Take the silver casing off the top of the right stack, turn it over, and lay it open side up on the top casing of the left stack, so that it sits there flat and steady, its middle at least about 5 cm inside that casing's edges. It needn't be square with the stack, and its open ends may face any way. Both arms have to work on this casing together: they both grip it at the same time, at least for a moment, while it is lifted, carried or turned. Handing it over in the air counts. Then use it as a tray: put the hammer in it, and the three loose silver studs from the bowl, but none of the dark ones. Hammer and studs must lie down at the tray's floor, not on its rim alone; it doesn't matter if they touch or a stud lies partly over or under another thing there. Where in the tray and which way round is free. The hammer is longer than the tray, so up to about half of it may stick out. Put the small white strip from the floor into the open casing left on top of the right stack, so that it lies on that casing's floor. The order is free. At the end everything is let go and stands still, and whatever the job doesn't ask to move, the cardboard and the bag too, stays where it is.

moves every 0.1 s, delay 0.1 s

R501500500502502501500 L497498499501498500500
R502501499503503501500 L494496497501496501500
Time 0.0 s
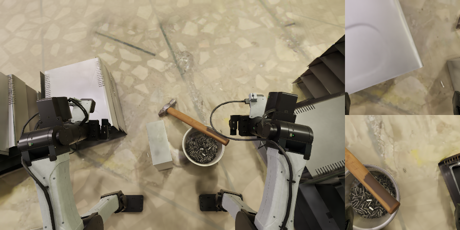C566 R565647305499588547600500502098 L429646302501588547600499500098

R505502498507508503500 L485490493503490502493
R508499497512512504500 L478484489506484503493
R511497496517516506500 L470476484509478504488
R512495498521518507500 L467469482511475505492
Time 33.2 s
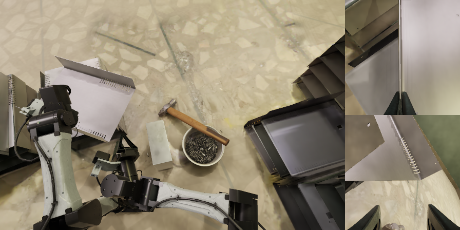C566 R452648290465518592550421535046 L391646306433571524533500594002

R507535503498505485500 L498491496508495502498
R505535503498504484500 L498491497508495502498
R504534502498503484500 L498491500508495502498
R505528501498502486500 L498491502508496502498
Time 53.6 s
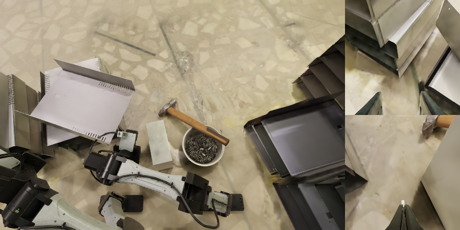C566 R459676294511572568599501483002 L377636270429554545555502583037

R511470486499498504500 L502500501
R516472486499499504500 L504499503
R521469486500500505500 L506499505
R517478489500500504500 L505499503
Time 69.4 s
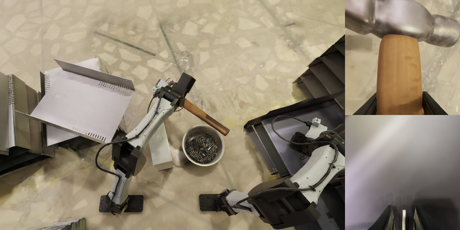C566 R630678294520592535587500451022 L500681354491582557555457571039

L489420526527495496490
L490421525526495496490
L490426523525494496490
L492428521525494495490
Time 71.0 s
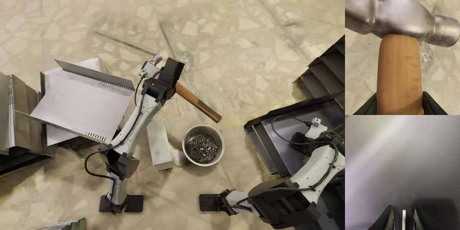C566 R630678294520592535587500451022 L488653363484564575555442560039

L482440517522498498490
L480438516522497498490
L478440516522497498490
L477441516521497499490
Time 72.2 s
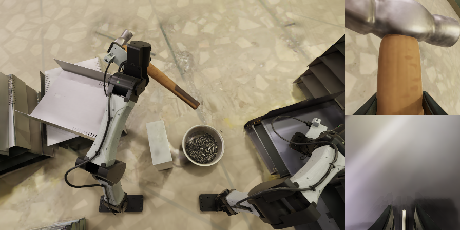C566 R630678294520592535587500451022 L461625366473544585556435551039

L474442503520499496490
L471443501520498496490
L470446499519498496490
L470450496517499496490
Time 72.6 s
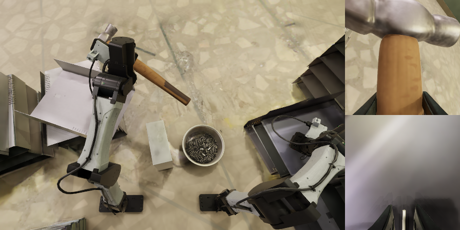C566 R630678294520592535587500451022 L450618364467540586554434552039

L471456493515499496490
L472463493513499496490
L473471492510499496490
L473479493508499496490
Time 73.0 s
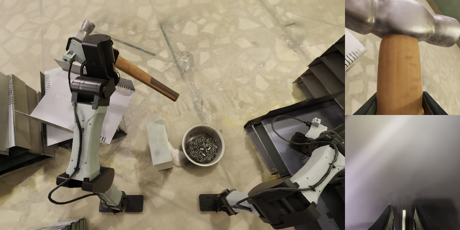C566 R630678294520592535587500451022 L438610359461536585550431553039

L473488494506499496490
L473494495504498496490
L474501496503498496490
L474506498501498496490
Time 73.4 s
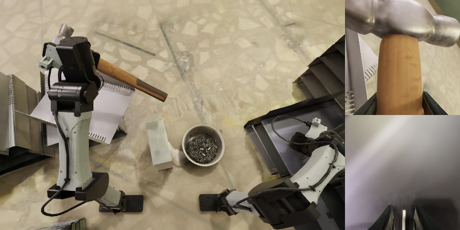C566 R630678294520592535587500451022 L423607350453538580544432558039

L475512500500497495490
L474515502499497495490
L474519504499496495490
L474521504498496495490
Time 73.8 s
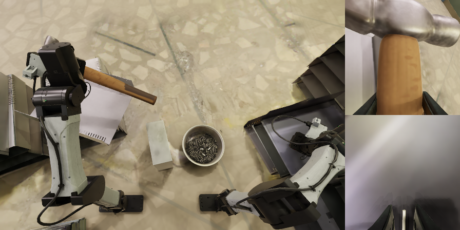C566 R630678294520592535587500451022 L413610343447544573539436566039

L474524506498495495490
L474525507498495495490
L474528510497494494490
L473531513496493494490
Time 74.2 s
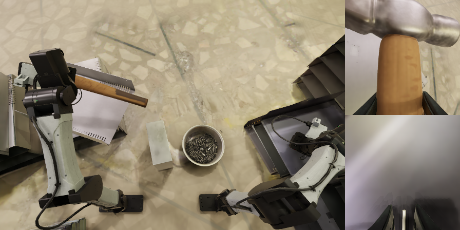C566 R630678294520592535587500451022 L401619337441553561530444577039

L475536518496493495490
L475542524495493495490
R500499500 L481546530496495496490
R500497500 L485549531497496496490
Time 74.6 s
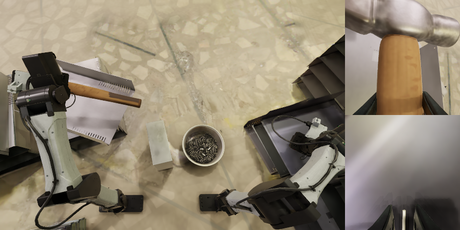C566 R630678294520592535587500451022 L393625334438559551521449584039

R497491500 L490547530499498497490
R495485500 L492540531503498498490
R485482499499502502500 L493530531507499499490
R476481499499503502500 L493521529509499500490
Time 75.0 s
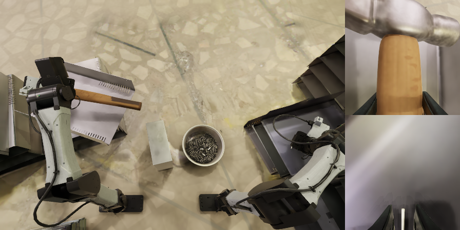C566 R630675294521591535587499451022 L392637334439566544518457589039

R463485498498504503500 L494514526510499500490
R454489499497505503500 L496509523510499500490
R450497497496506503500 L497508521509500500490
R450506494495507505500 L498509518508500499490
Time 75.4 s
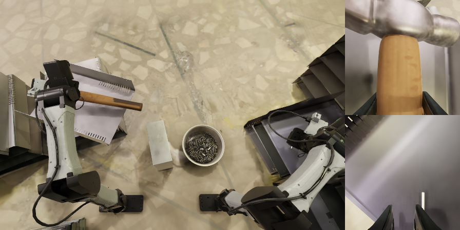C566 R623668295523590536586499450022 L391644337440567543518459589039

R452511493494508505500 L499511517506500498490
R454512494494509504500 L500511515505500498490
R455514495495510504500 L501513515504501497490
R456515494495510503500 L502518513502501496490
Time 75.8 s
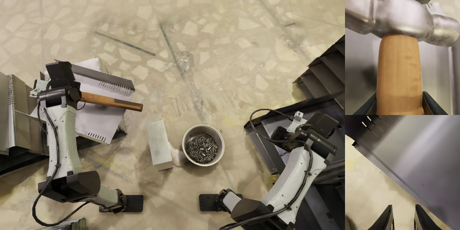C566 R605667295521592534585500447022 L391647337440568542518460590039

R458517494495511503500 L504526512499501494490
R459519494495511502500 L505532510497502493490
R460522494495511502500 L506536509495501493490
R461523494495511502500 L506539509494501493490
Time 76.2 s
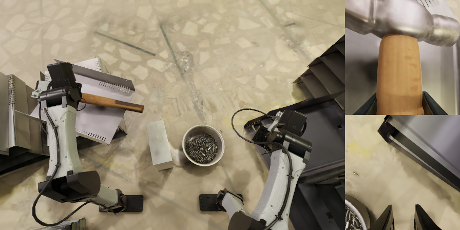C566 R589670296521593531583500444022 L392649337443571541518462591039

R463524494495512502500 L504534510495501494490
R464524495496512501500 L503531512497501495490
R465526495496512501500 L501528514498500495490
R466526495496512500500 L501527514499500496490
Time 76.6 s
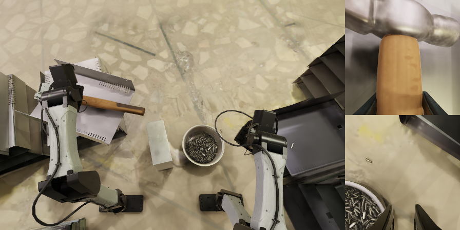C566 R575676296519594527580500440022 L394652335445574539518465592039

R467525497497512499500 L500525515499500496514
R468525498498512499500 L499523515499499497505
R468526499498512499500 L500521514499499497513
R469528500498513499500 L504526510496501494500
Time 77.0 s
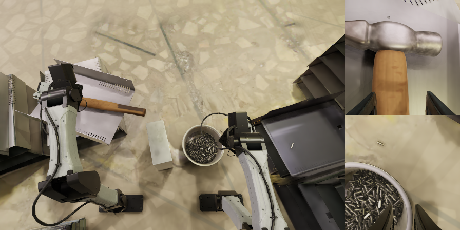C566 R561682295519595524577501437022 L392649337443570542518461590047

R470530501498512498500 L511535501491502492508
R471531501498512498500 L516539497487502490500
R479533501500511498500 L521535492486502490500
R486533502502509498500 L525533490485503490500
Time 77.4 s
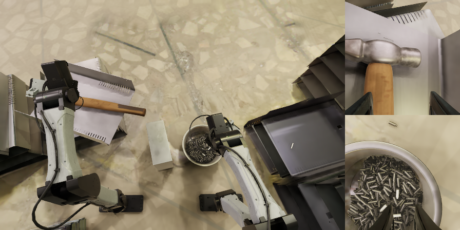C566 R551688295519596521574500433022 L391642337440565546518455588054

R495527501503508498500 L525538490484503489500
R499524503504506498500 L523541492483503489500
R501522504504504498500 L520545495483503489500
R502522502503502497500 L520547498482503489500
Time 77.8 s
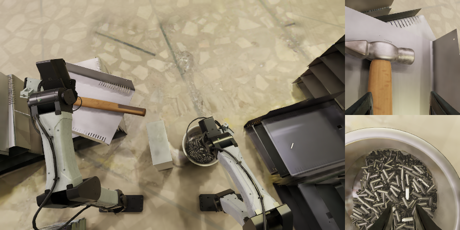C566 R546696296518596523569504428022 L395634333439564548518452586055

R503519502503501497500 L520548499482503489500
R503516501503501497500 L518548501483503489500
R503514501502501497500 L516550503482503489500
R504513500502501497500 L516551504482504489500
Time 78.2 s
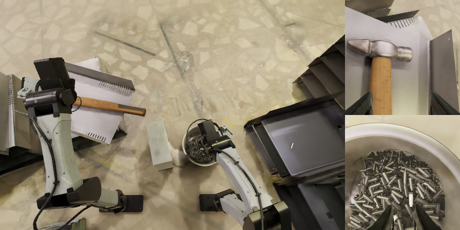C566 R545701297517595525569507428022 L397630331439564548517452586055

R504513500502501497500 L516550505482504489500
R504514498502501497500 L516552507482504489500
R504511498501501497500 L515556508481504489500
R504508498501501496500 L514559510481504489500
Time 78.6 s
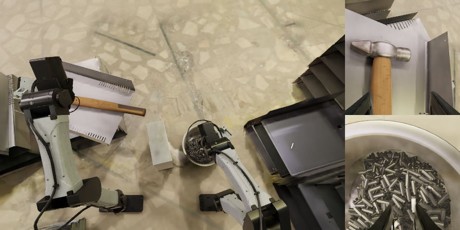C566 R545704297517595527568509428022 L398627329440563549517450585055

R504505498500501496500 L513562511480504489500
R505505497500501496500 L513562512481504489500
R505506496499501496500 L513562513481504489500
R505506495499501496500 L513562513481504489500
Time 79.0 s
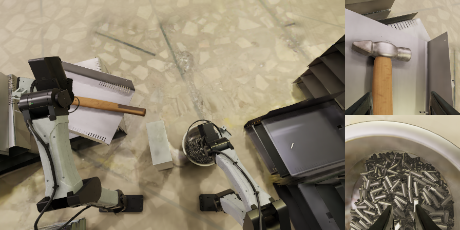C566 R545704298516594529568510428022 L398626328440563549517451585055

R505505496499501496500 L512560513482504490500
R503504497 L510551511485503491500
R502502499 L507534508490502494500
R501502499 L503514504496501496500
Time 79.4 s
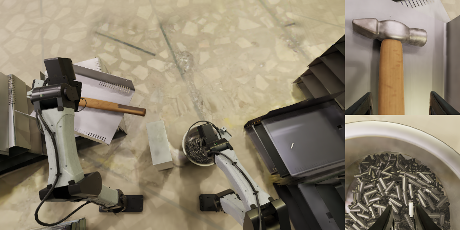C566 R546705297520594528568508427022 L401639331446574540516462591055

R501502499 L501502501
R500502499 L499498500
L498497500
L498497500
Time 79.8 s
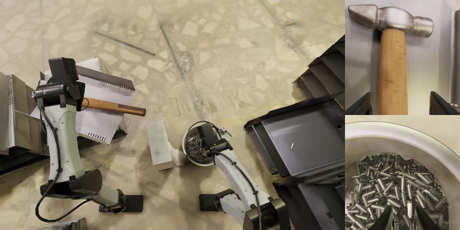C566 R546705297520594528568507427022 L402642331449577539516464592055

L498497501
L498497501
L499497501
L499497501
L499497501
L499497500
L499498501
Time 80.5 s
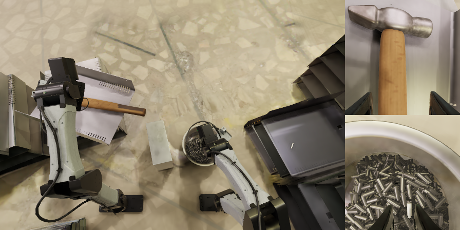C566 R546705297520594528568507427022 L402642331449576539516464592055

hold
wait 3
R499502499499500500500
R498505498497500500500
R498507497496500500500
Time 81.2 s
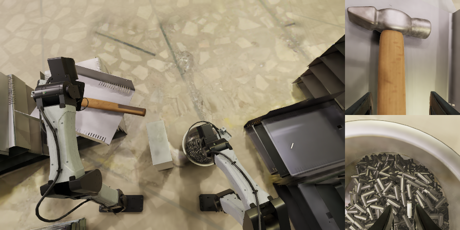C566 R546705297520594528568507427022 L402641332449576540516463592055

R497508496496501500500
R496507496496501500500
R497505497
R499503498
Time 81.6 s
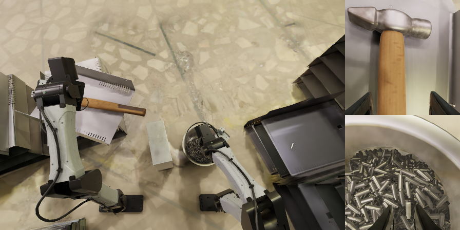C566 R546708296522595524568503427022 L402642332448576539516463592055

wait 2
R500502498498500500500
R500505497497500500500
R500505497497500500500
R500506497496500499500
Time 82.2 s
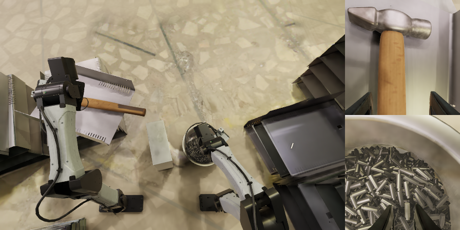C566 R546710295522595522568501426022 L402642332448576539516463592055

R501507496496500499500
R501506497496500499500
R500506496496500499500
R500500500500500500500
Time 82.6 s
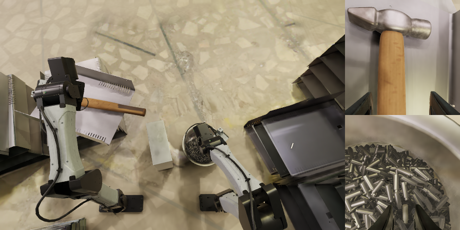C566 R546711295523595519568498426022 L402642332448576539516463592055

hold
R500499500
R500498499
R500497499
R500497499
R500497499500500500478
R500497500500500500478
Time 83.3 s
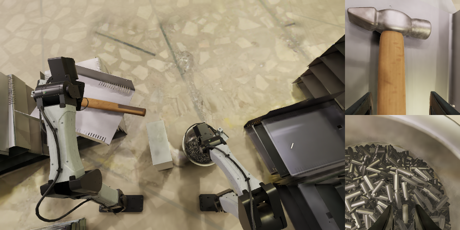C566 R546711295523595519568498427015 L402642332448576539516463592055

R500497500500500500493
R500497500
R500497500
R500497500
R499497501
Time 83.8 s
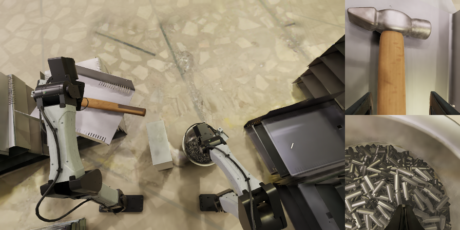C566 R546711295523595519568498427003 L402642332448576539516463592055

R499498501
R499498502
hold
hold
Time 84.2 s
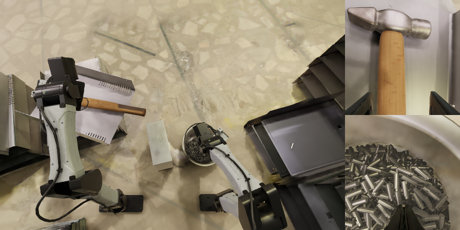C566 R546710295524595519568498427003 L402642332448576539516463592055

hold
R500496501 L501498496499502501500
R500492501 L501496493499503502500
R494479501502497500498 L502490482498508505500
R489468501503493500498 L504484471497513508500
R486463501504491500498 L505478464497515510500
R484463500504488499498 L505473464499516510500
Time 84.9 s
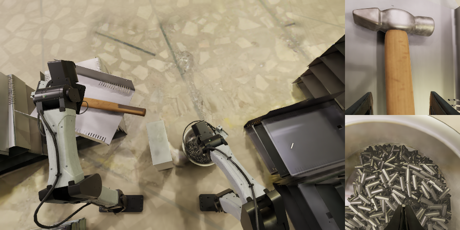C566 R543705296522595523570501428004 L402642329448576539521467592055

R482467499503486498498 L504477467498516510500
R481469499503485497498 L503485470496515509500
R481468500504484496498 L503490471495515508500
R481466502506483496498 L503491471496516508500
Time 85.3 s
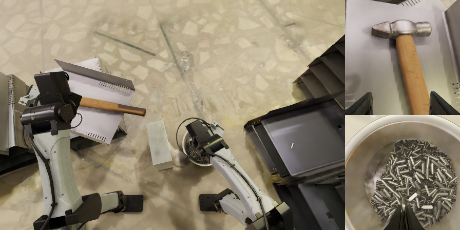C566 R536692297516594531578507438004 L403633318447571547537470588055

R480465503506483496498 L504491470496516508500
R479465504507483496498 L505490469497517508500
R478465505507483496498 L506491470497517508500
R478467505507483496498 L506494471497517507500
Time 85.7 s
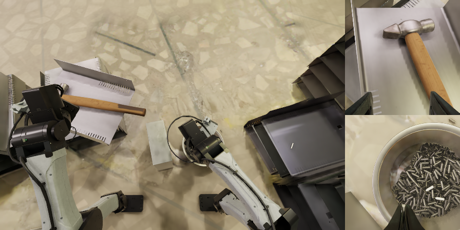C566 R526679299509590542588512455004 L404630308447568551551477583055

R477468506507483496498 L506496471497517507500
R475470507507482496498 L506498471497517507500
R475473507507482495498 L507498473497517507500
R471476508507482495498 L508498472498518507500
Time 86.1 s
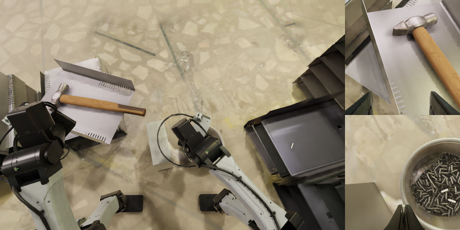C566 R518666300500586551595517472004 L404628298449566556562484576055

R469477508507482495498 L509499472498519508500
R470479509507483495498 L509500474498518507500
R467481509508483496498 L510499474498520508500
R464482509509482496498 L511500472497521508500
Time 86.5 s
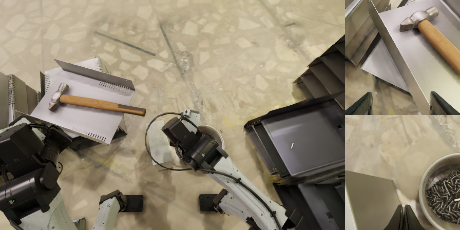C566 R508657301491582556598517490004 L404626287451563560572490569055

R469486509508485497498 L511503478496520506500
R465486511509485498498 L515503482497520505500
R461486511509485498498 L517504486497521505500
R452486511510482499498 L516504490498518503500
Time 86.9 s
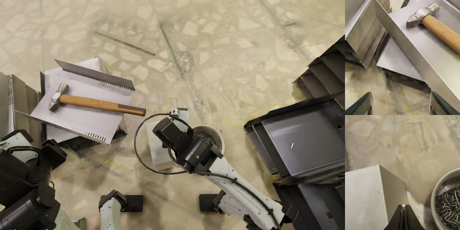C566 R500653301485580559599515504004 L403625278451560563578497563055

R447488511511481499498 L516504497499516502500
R449490511511482500498 L516504502500514500500
R447492510511482500498 L514502503501510500500
R446493510511482501498 L511502503501507500500
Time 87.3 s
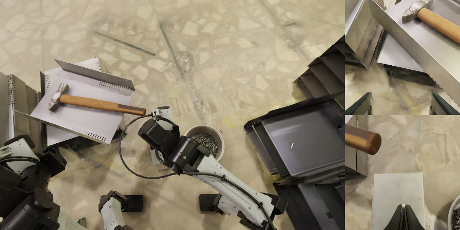C566 R487650301476576561596513523004 L405625274455561566583501555055

R444494510511482502498 L510501503502506500500
R442497511511482502498 L509501502502505500500
R441498511511481503498 L509501502502505499500
R440498511511481503498 L507501503501504499500
